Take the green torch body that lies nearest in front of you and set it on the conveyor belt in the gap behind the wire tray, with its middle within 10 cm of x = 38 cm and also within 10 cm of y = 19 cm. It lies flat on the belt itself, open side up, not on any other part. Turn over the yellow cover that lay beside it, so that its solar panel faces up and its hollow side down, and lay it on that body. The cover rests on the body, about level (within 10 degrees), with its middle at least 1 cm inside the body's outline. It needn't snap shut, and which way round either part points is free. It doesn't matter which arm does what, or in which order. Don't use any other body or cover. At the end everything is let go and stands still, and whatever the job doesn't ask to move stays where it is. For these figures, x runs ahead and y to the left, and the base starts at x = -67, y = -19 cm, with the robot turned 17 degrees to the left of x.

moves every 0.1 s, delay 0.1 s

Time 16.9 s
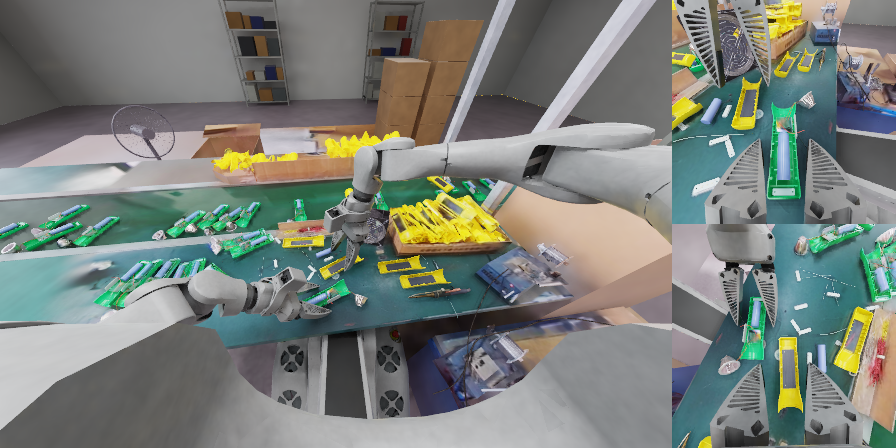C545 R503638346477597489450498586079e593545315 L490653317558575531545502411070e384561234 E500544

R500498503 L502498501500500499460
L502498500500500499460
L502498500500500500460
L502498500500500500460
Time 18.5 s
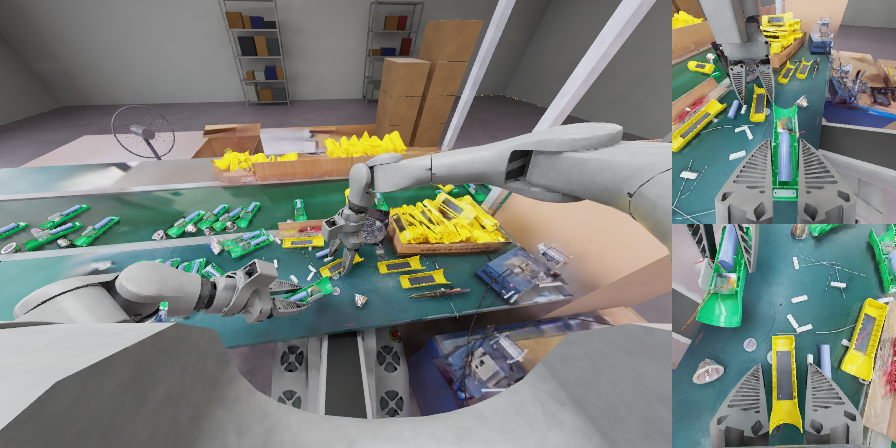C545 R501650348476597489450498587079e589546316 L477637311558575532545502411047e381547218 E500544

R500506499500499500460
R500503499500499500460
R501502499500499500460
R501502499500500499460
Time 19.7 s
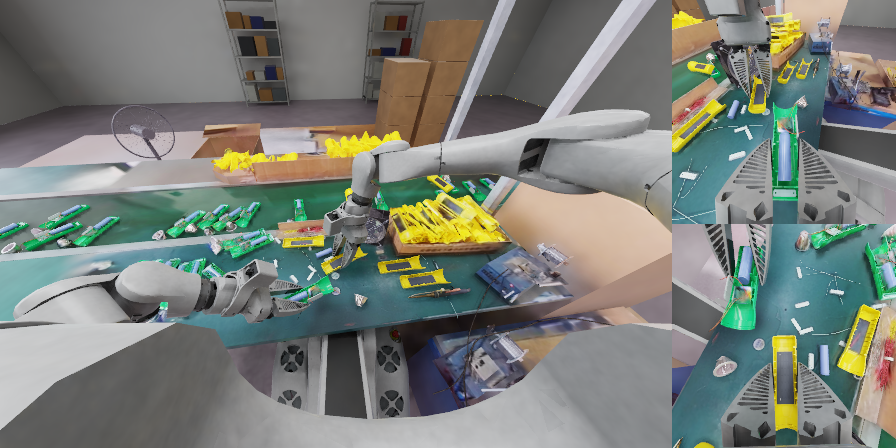C545 R503640346477596487449499586042e592541316 L477637311558575532545502411047e381547218 E500544

R504480502e506481501
R505480500e507480501
R506480503
R505484501
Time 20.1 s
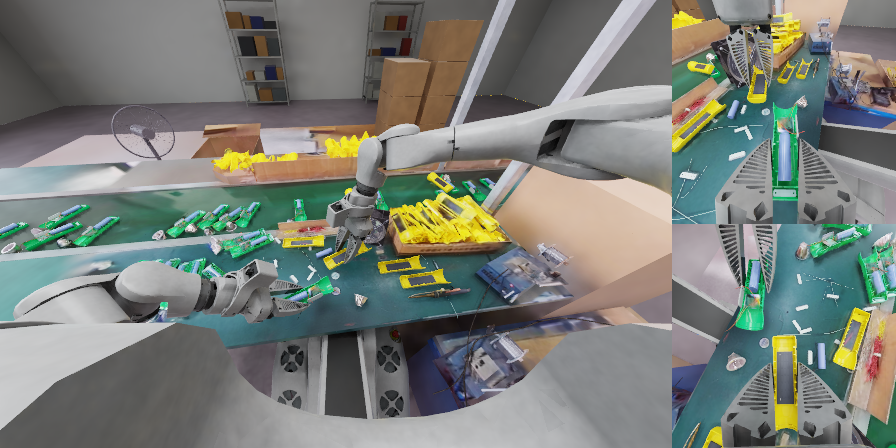C545 R505633346477596488449499586042e595535316 L477637311558575532545502411047e381547218 E500544

R504488499
R503490499
R503491500
R502492500e501487501
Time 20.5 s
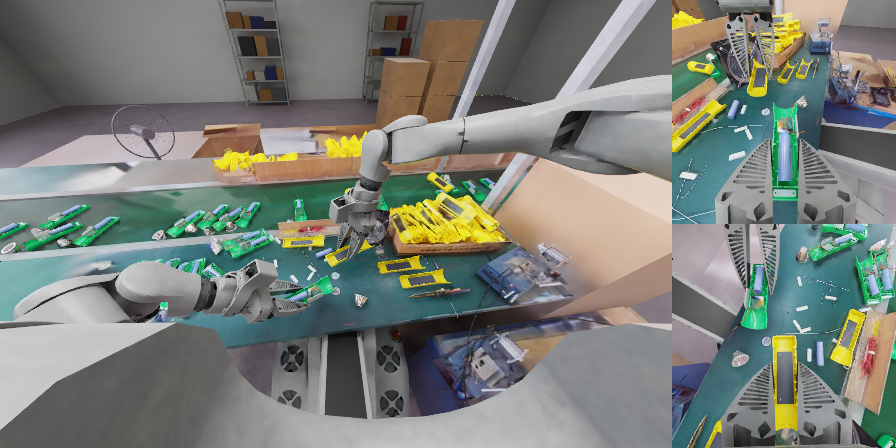C545 R507629346477596488449498586042e597532316 L477637311558575532545502411047e381547218 E500544

R501492500e501485501
R500490503
R500491501
R500495500
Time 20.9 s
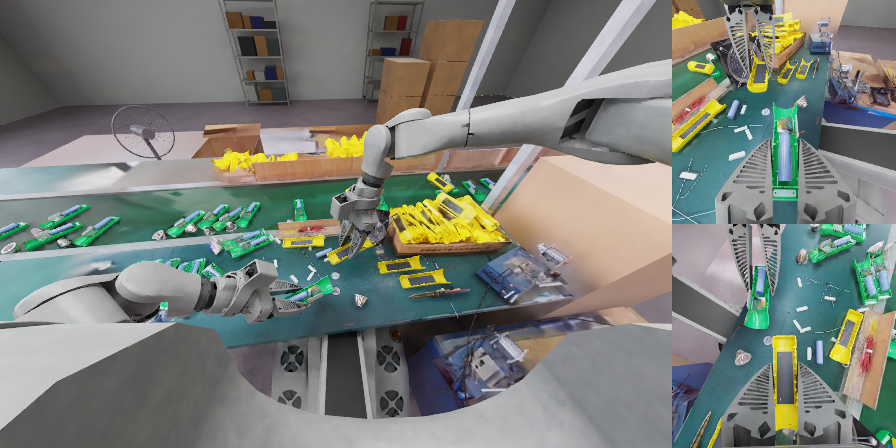C545 R508627346477596488449498586042e597529316 L477637311558575532545502411047e381547218 E500544

R500497499
R500498499
R500498499
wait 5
R501496501500504501490
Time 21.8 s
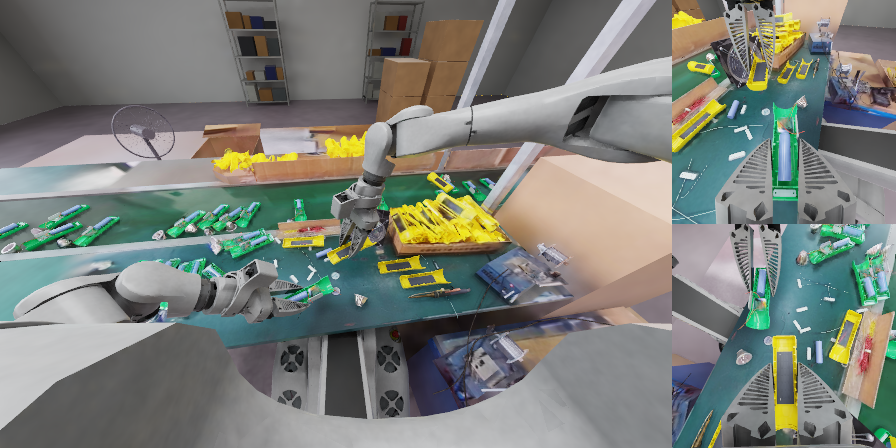C545 R508626346476596488449498586042e598528315 L477637311558575532545502411047e381547218 E500544

R502492501500508503490
R503486505501514505490 L499497513500497500490
R504483506500517506490 L497495525500493500490
R506485506500516506490 L493493537501491501490
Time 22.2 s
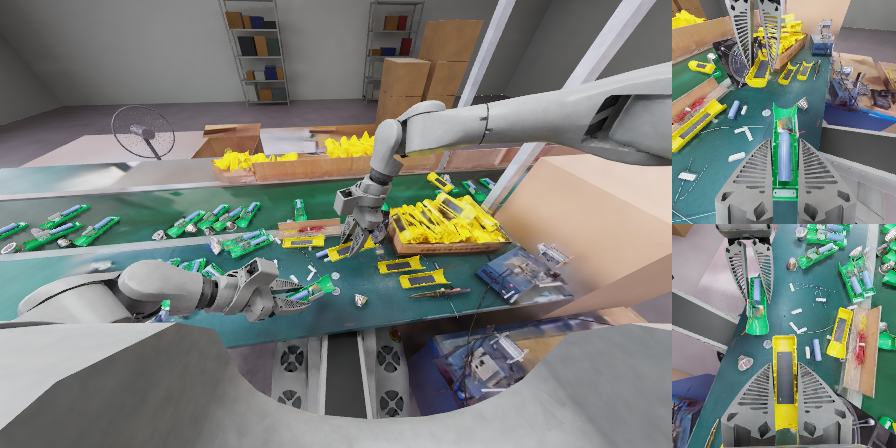C545 R509622345470595491461497592042e603528313 L478637313558575533548501412047e381549219 E500544

R505489506500513505490 L493491540501490500490
R504491504499512505490 L492491542502490501490
R503494504500508503490 L493494528501493501490
R503495504500508503490 L494493528501493501490
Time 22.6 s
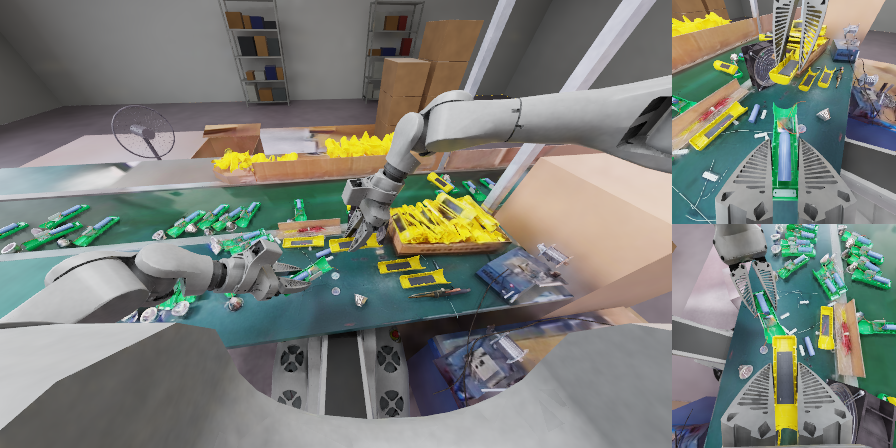C545 R511618347462593496479496598042e610529307 L476633328553575540559502419047e383557227 E500544

R502493504499510505490 L494494534500491500490
R504492504498511505490 L492491542501490501490
R503496504499507503490 L493492530502494501490
R503496504499508503490 L494491530502494500490
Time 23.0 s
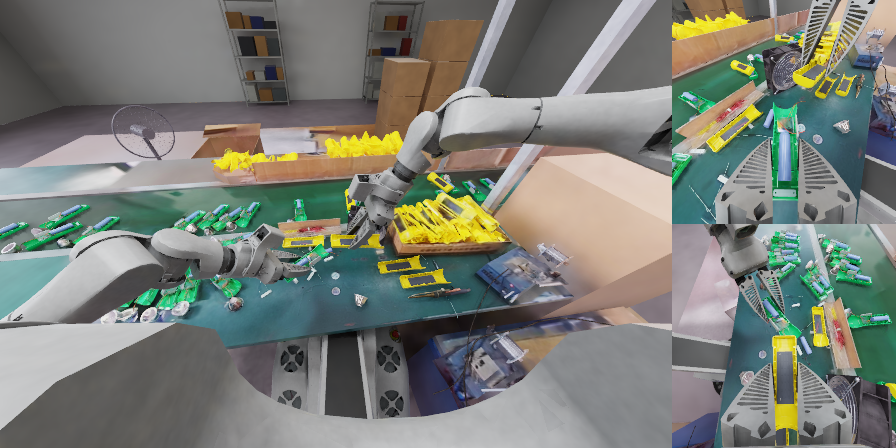C545 R511615347457590498490497599042e613530304 L475632338549575545566502425047e385564234 E500544

R502493504499510505490 L494494534500491500490
R504493505499511505490 L493491541500489501490
R503496504499507503490 L495491529501493501490e502505523
R503496504498508503490 L497491529501494500490e501501523
